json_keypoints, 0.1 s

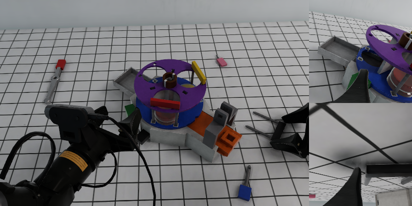R 386 -254 16, 39 58 -72, -82 57 1, 81. L 344 122 153, 88 -42 -20, -36 -88 30, 73. Camera 17 48 581, 64 1 -77, -1 -100 -2
{"right": {"points": [339.2, -323.2, 101.8, 427.7, -282.9, 15.3, 344.8, -225.5, 16.1]}, "left": {"points": [237.7, 172.7, 177.0, 327.3, 80.9, 167.2, 360.3, 163.0, 139.3]}}

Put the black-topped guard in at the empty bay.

{"right": {"points": [342.2, -322.8, 97.2, 431.2, -282.4, 11.1, 347.6, -225.8, 10.5]}, "left": {"points": [237.7, 172.6, 177.0, 327.3, 80.6, 167.5, 360.4, 163.2, 139.1]}}
